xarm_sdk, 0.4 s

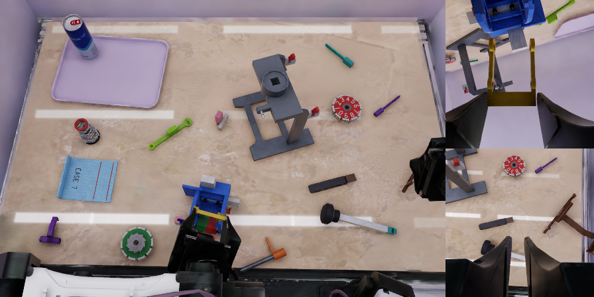R 229 -337 285, 82 5 -57, 6 -100 0, 16. L 139 33 186, 67 5 -74, 19 95 24, 57. Camera 1 -10 907, 37 3 -93, 2 -100 -2
right.set_servo_cartesian([228.5, -336.8, 284.9, 179.7, -55.1, 3.9])
right.set_gripper_position(156)
left.set_servo_cartesian([138.8, 32.9, 185.6, 162.0, 39.2, 157.2])
left.set_gripper_position(565)

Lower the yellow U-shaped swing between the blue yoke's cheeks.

right.set_servo_cartesian([228.5, -337.1, 284.9, 179.7, -55.1, 3.9])
right.set_gripper_position(148)
left.set_servo_cartesian([141.3, 34.3, 170.3, 163.1, 38.7, 158.3])
left.set_gripper_position(152)
